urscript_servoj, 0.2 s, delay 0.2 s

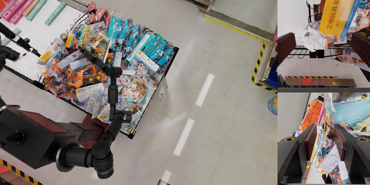R joints -52 95 97 -84 60 65 18, 565 159 451, 26 91 -33, 30 -40 -87, 29. L joints 36 53 -90 -110 -81 143 -69, 367 472 425, -2 1 -100, 1 -100 -1, 86. Camera 247 -508 1485, 21 12 -97, 47 -88 -1
servoj([-0.9063, 1.6582, 1.6874, -1.4633, 1.0443, 1.1379, 0.3175]) # right
rq_move(169) # right
servoj([0.6352, 0.9253, -1.5669, -1.9124, -1.4058, 2.4918, -1.2029]) # left
rq_move(0) # left

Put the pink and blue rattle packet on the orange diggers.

servoj([-0.9913, 1.5921, 1.7402, -1.6424, 1.0944, 1.2343, 0.3901]) # right
rq_move(166) # right
servoj([0.6348, 0.9217, -1.5702, -1.9095, -1.4071, 2.4943, -1.1981]) # left
